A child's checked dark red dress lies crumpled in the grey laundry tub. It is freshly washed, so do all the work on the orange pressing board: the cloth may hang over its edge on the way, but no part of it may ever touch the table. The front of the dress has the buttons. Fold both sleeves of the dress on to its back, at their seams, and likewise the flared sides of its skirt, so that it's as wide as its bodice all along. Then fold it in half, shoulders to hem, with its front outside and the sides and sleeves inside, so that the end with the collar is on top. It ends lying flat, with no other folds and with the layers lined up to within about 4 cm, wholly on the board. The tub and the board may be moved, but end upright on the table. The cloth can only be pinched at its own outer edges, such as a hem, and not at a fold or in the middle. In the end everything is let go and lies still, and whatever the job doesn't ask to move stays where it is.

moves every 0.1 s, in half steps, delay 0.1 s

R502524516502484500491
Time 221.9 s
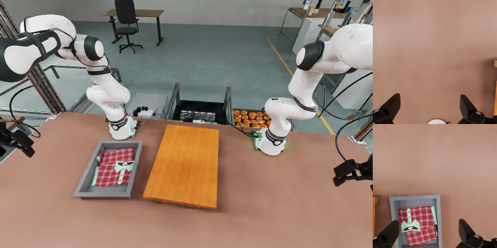C543 R361613335499600503400499503089e376566449 L613615310502600509403500523090e635565418

R504550534502470500491
R504546532502472500491
R506556546500466502490
R507558556500460502491
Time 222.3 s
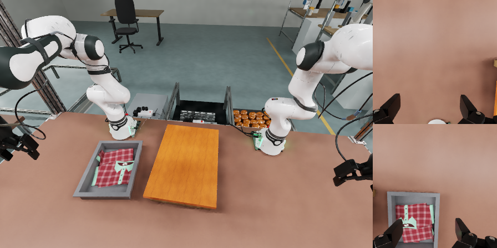C543 R361620338499600506400500491080e376565452 L613615310502600509403500523090e635565418

R506542550498466502491
R507548556499462504491
R508554560499458504491
R504542550499466504492
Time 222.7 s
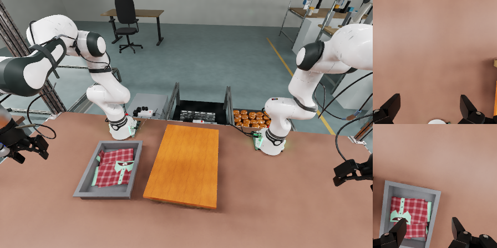C543 R362628343499600507404501474063e377564457 L613615310502600509403500523090e635565418

R505550554499462506490
R503556556499458506491
R502542546499466506491
R505550552499462506491
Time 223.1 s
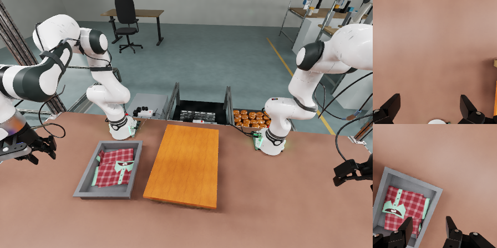C543 R363637349498600509409502457053e377563463 L613615310502600509403500523090e635565418

R503554556499456504491
R502542544499464504491
R502548550499462504500
R503554554499458504500
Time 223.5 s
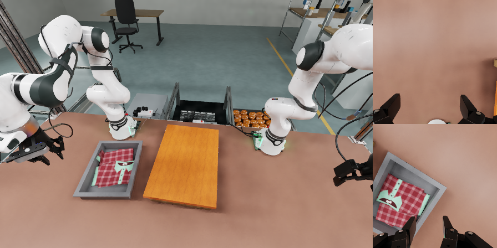C543 R364645355497599510418503443045e378562467 L613615310502600509403500523090e635565418

R502540544499466504500
R502546550499462504500
R503552552500456502500
R499538542498464502500
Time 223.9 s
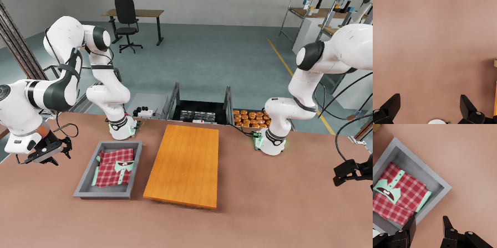C543 R365654361495599511430504429045e378562471 L613615310502600509403500523090e635565418

R500546548500462502500
R501552552500458502500
R499538542498466502500
R500546546498462502500
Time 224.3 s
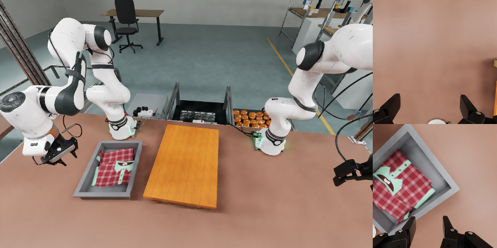C543 R366663367494599513443507418045e378562473 L613615310502600509403500523090e635565418

R500552550498456502500
R499538540498464502500
R502546546498462502500
R502550550498458502500
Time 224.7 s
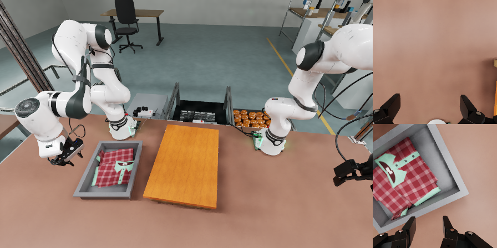C543 R366671372492599513458509410045e378562476 L613615310502600509403500523090e635565418

R501536540498466502500
R502544546500462500500
R502550548500456498500
R501536538500464500500
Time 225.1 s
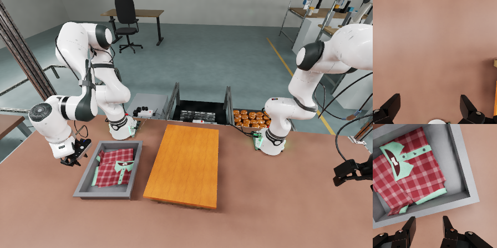C543 R367679378491599514475512404045e377562477 L613615310502600509403500523090e635565418

R502544544500462500500
R502550548500458500500
R503536538500464498500
R503544542500462498500
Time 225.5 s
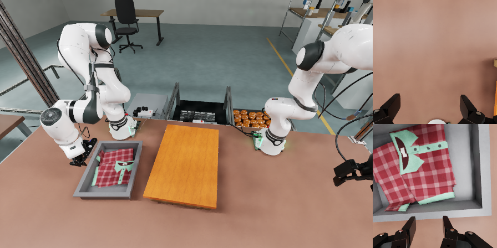C543 R368688384490598516492515401045e377562478 L613615310502600509403500523090e635565418

R504550546500456498500
R503536536500464498500
R503540538500464498500
R502538534500466498500
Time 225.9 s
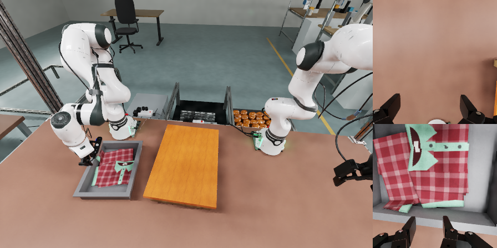C543 R368695390489598516508517402045e376562478 L613615310502600509403500523090e635565418

R502538534500466500500
R501528526500474500500
R503524520500476500500
R502520516498478500500
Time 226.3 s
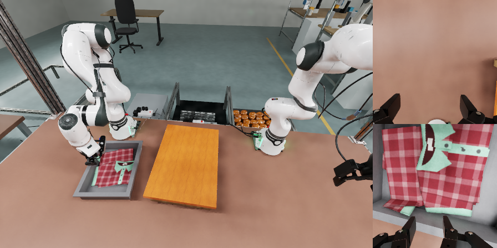C543 R369701394488598517520519404045e376562478 L613615310502600509403500523090e635565418

R500520514498478500500
R500520514498480500500
R500518512500482500500
R499518510500484500500
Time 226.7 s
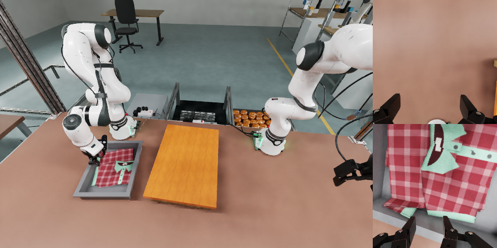C543 R369704397487598516528519406045e376562478 L613615310502600509403500523090e635565418

R501518508500484500500
R501518508500484500500
R501516504500486500500
R498512502498490500500
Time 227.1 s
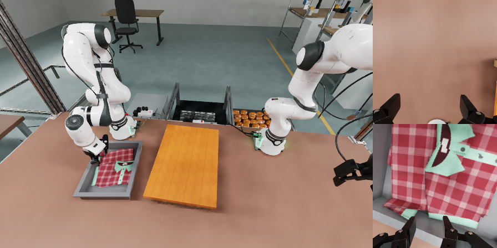C543 R369706398487598516532520407045e376562477 L613615310502600509403500523090e635565418

R498508498498492500500
R498504498498492500500
R498504496498494500500
R498504496498494500500
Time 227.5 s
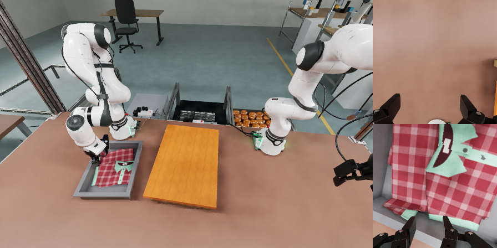C543 R369706398487598516533519408045e376562477 L613615310502600509403500523090e635565418

hold
hold
hold
hold
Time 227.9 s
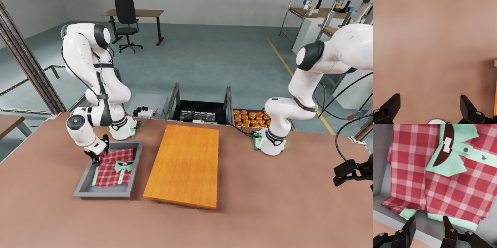C543 R369707398486598515535519408045e376562477 L613615310502600509403500523090e635565418

hold
hold
R500504502500500500487
R499510504500498500487
R499514504500498500488
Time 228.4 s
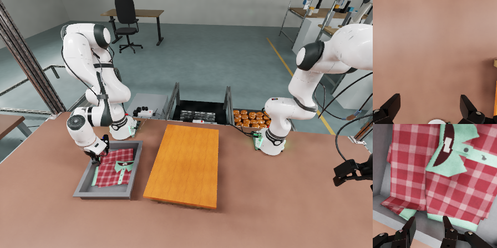C543 R369707398486598515536519408032e376562476 L613615310502600509403500523090e635565418

R497516506
R497518506
R497516504
R497518504500498500500
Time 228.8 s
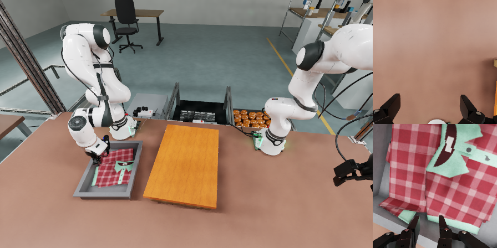C543 R369710399486598514537519409032e376562475 L613615310502600509403500523090e635565418

R497518506
R495516507
R495516507
R495516507500498500500
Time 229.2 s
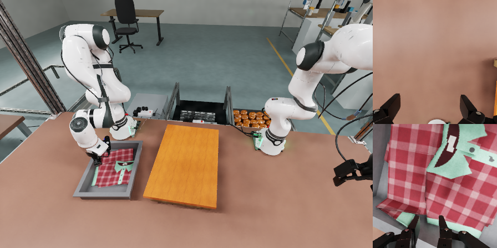C543 R369712400486598514538519409032e376562473 L613615310502600509403500523090e635565418

R495516505
R493518507
R493518507
R493516507
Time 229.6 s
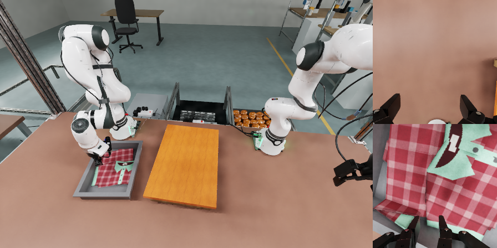C543 R369715400486598514539519410032e376562471 L613615310502600509403500523090e635565418

R493516507500500502500
R491518505
R491516505
R491518507500502500500
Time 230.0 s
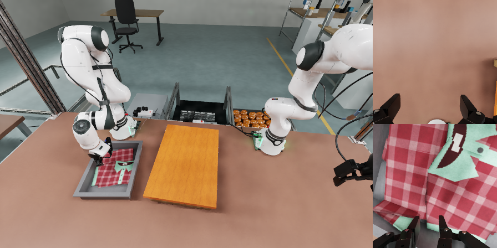C543 R369717401485598514541519411032e376562468 L613615310502600509403500523090e635565418

R489518507
R489516507
R489516507
R489518507
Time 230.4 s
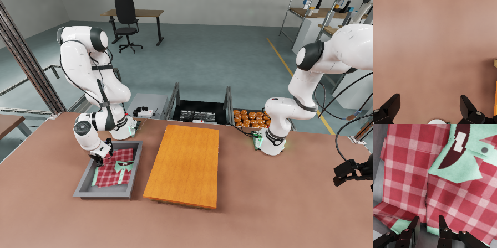C543 R369719402486598514541519411032e376562465 L613615310502600509403500523090e635565418

R489516506
R489518507
R489518507
R489516507
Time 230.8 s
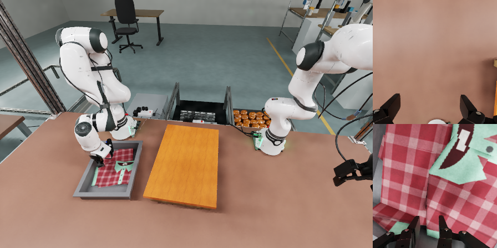C543 R368722403486598514542519411032e376563463 L613615310502600509403500523090e635565418

R491518505
R490518503
R492514503500506502500
R492516503500506502500
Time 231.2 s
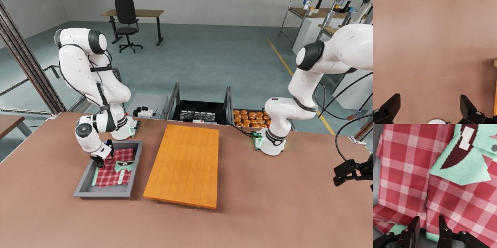C543 R368724403486598514543519412032e376563460 L613615310502600509403500523090e635565418

R492516501498506502500
R492512499498508502500
R492514499498508502500
R492516499498508502500
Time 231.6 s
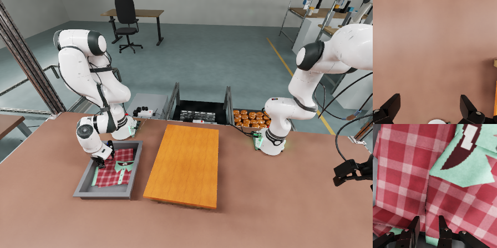C543 R368726404486598514543519412032e376564457 L613615310502600509403500523090e635565418

R492512499498508502500
R492514499500508502500
R500500500500500500500
hold
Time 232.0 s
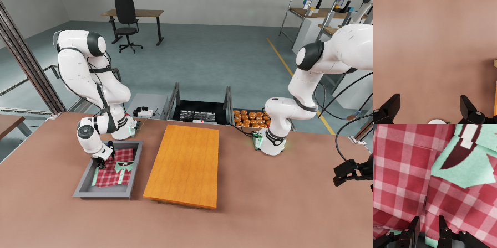C543 R368727403486598513543518412032e377564456 L613615310502600509403500523090e635565418

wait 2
R500502500
R500506500
R500506500500500500468
R498506500500502500468
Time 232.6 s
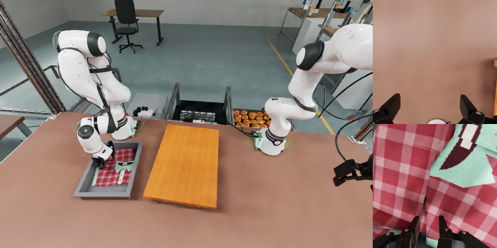C543 R368727403486598513544518412032e377564456 L613615310502600509403500523090e635565418

R498506500500502500468
R496506502500502500483
R496504502500502500488
R496504502500502500488
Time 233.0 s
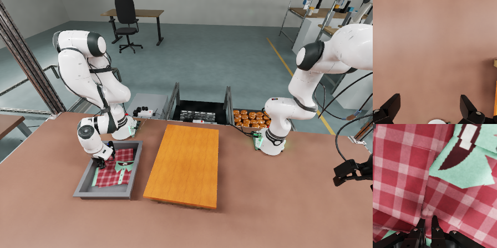C543 R368728403486598513544518412012e377564455 L613615310502600509403500523090e635565418

R496504502500502500488
R498502502
hold
hold
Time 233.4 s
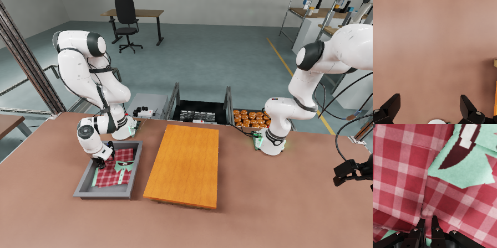C543 R368728403486598513544518412012e377564456 L613615310502600509403500523090e635565418

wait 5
R501472496 L485500512499506504500
R505444489 L471498522499510508500
R506414483 L456498532497516510500
R508414483 L460496531497514510500
R511394476 L459494540497516510495
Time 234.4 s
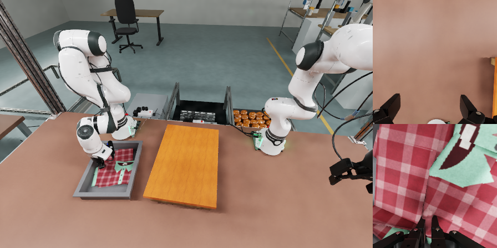C543 R368724402485598515543520412012e377563460 L609616311500600509404497528090e635565419

R513384474 L458492546496518513495
R519374473 L452492549496520515495
R521394479 L463494543496516513500
R528392486496500497490 L463494543496516513500
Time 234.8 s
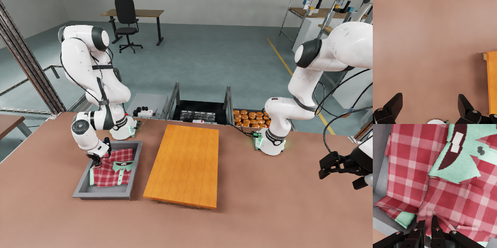C543 R367711399483598514542520412012e376562472 L603615316496600509407493535085e635564422

R532392496494502497490 L459494546496518515500
R536382501492502499490 L452494549496520517500
R537402503494502497490 L463496541496516513500
R542400513490504497490 L461496541496516513495
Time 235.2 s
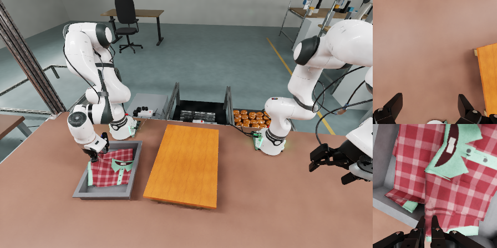C543 R368700397481598512542519411012e376563484 L598615320491599509410488542085e636563426

R547398518488508498490 L459496544496516513495
R551390524486510500490 L452494549496518515495
R547406522488508498490 L463494541496514513500
R547402524488508498490 L461494541496516513500
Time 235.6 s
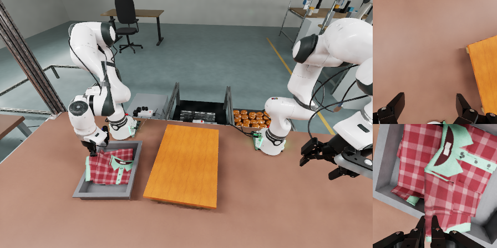C543 R370688397478597507539515409012e375565497 L592614324487599509414484548079e636563430

R548398526486508498490 L459494544496518515500
R552392528486508500490 L454494546496520517500
R547408524488506498490 L463496541496514513500
R550406526488506498490 L463494541496514513495
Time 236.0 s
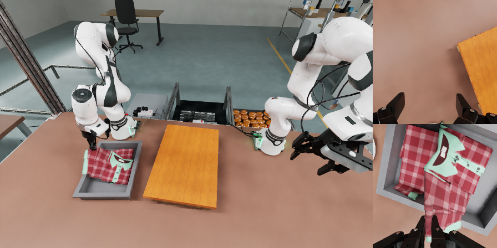C543 R373677399475597502536511407012e375569508 L586614329483598510419480555079e637562433

R548402528488506498490 L459494544494516515495
R552392530486508498490 L452494549494520517495
R548410528487506496490 L463494541496516513500
R548406530489508495490 L463494543496516513500
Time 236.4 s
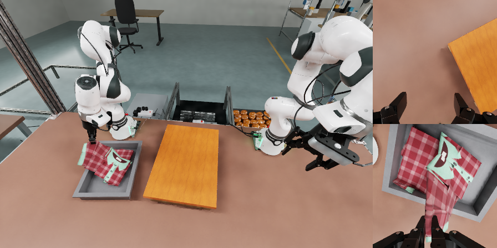C543 R376665399471596497533506406012e374574516 L580614333478597510424477561074e637562436

R549404534491508495490 L459494544496516515500
R553394536491510495490e471534544 L454494546494518517500
R550412532493508495490 L463494539496514513500
R553410534495510493490 L463494541496514513495
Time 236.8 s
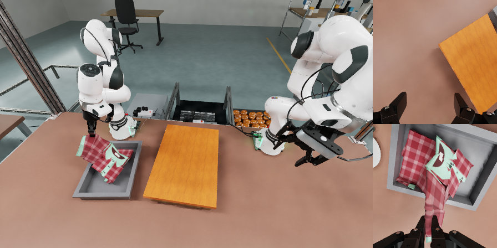C543 R379653401468595494528503404012e374577521 L574613337474596511430473567074e638562438

R553408536499514490490 L459494544496516515495
R553398537501518490490 L454494546494518517495
R549414534501514490490 L465494539496514513500
R549412532501514492490 L465494541496514513500
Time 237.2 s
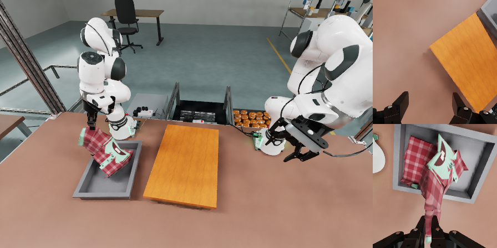C543 R382642403468594494521501402012e374577522 L569613342470595513437471572069e638562440

R549410534503516492490 L461492543496516515500
R551400534503520492490 L454492546494518517500
R546416528505516491490 L465494539496514513500
R546414526505516491490 L463494541496516513495
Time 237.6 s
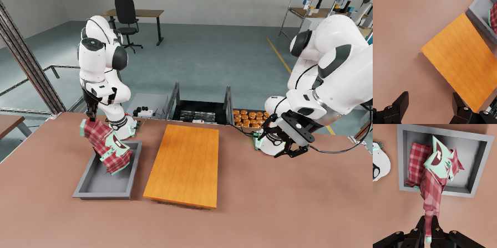C543 R386631405467594495513499401012e375577521 L563613346467593514444468576069e639562442

R548412526507518491490 L461492543496516515495
R550402528507520491490 L454492546494518517495
R545418524507514491490 L465492539496514515500
R548414526507514491490 L465492541494514515500
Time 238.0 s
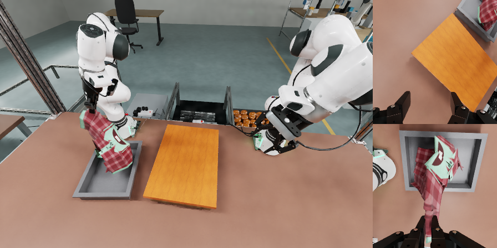C543 R389620407466594498504500400012e377575519 L557613350463592517451466580064e639562443

R548410528507516491490 L463492543492514515500
R550398532507520491490 L456492546492516517500
R546416528505514489490 L465494541494512513500
R548412530505516489490e506480465 L465494543492512515500
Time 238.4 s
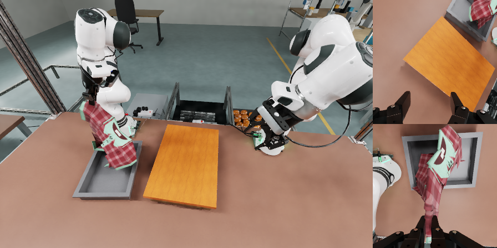C543 R392609408466594501495500400012e380572514 L551612355460590517459465584064e640562445

R551410534505516489490 L461492543490514517500
R555400537507520491490 L456492548488516518500
R561394538507522493490 L452492553486516518500
R564392540505526493490 L451492555486516520500
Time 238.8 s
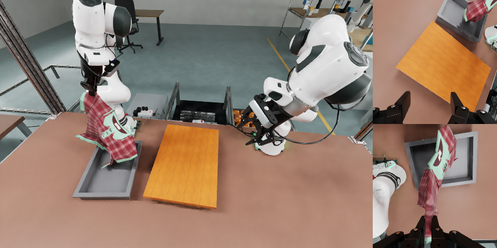C543 R396598410466594505485500401012e382570509 L544612359456588517467466588064e641562447

R563398538505526493490 L454492552488516520500
R564398540505530495490 L454492552488516520500
R566398542505532495490 L452492553486516520500
R564404542506530497490 L456492548486514520500
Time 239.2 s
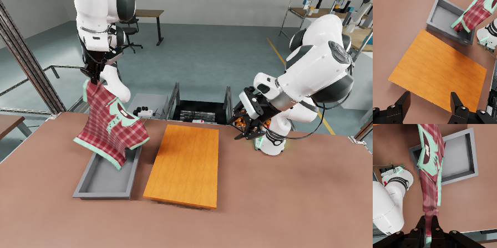C543 R403586413466593510469499405012e386567501 L536611365450585516477469592064e642563450

R566404544506532497490 L454492550486516520500
R566402546506532497490 L454490552486516520500
R564408546505530495490 L458490550488516518500
R564404546505530495490 L453490555488516520500
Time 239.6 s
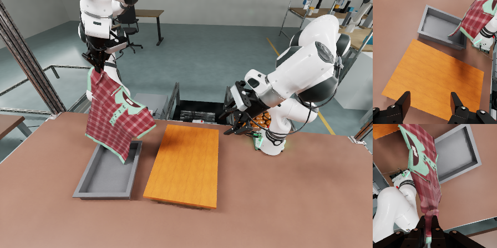C543 R410575416465592516451497413012e390564489 L529611371445582516487473595064e643563452

R565402548506530497490 L445490558487518522500
R552420544505522495490 L458492548488514520500
R537442534507510493490 L454492550486516520500
R522462527507502491490 L451490555487518522500
